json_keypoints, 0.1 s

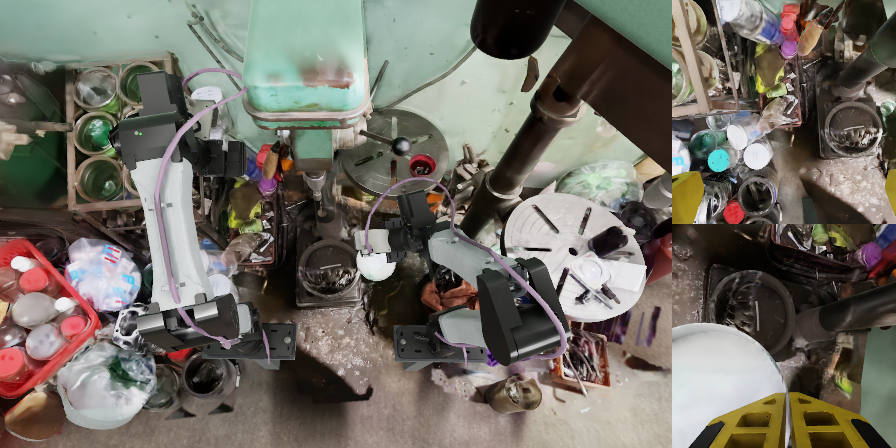R 237 -70 430, 29 52 -81, 90 14 42, 2. L 276 269 704, 51 2 -86, 1 -100 -2, 94. Camera -157 28 1288, 46 0 -89, 1 -100 1
{"right": {"points": [202.4, -132.3, 526.8, 227.5, -71.9, 425.6, 246.9, -68.8, 434.6]}, "left": {"points": [215.0, 266.7, 807.2, 276.5, 212.0, 702.8, 275.9, 326.4, 705.2]}}

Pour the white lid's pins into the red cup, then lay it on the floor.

{"right": {"points": [200.7, -118.1, 502.4, 218.9, -50.9, 404.1, 237.4, -48.2, 411.4]}, "left": {"points": [214.8, 266.7, 807.3, 276.4, 211.9, 702.9, 275.8, 326.3, 705.3]}}
